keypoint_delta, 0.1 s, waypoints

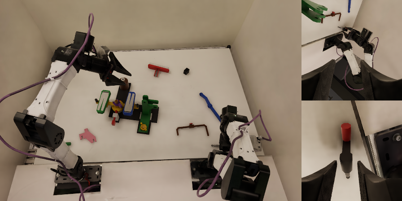R 348 900 276, 44 89 -14, -29 -1 -96, 36. L -108 623 471, 78 60 18, 52 -78 34, 46. Camera 945, -1 86 51, 100 1 0

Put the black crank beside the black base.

R504506498506495500510497508 L500499500502497502497504501
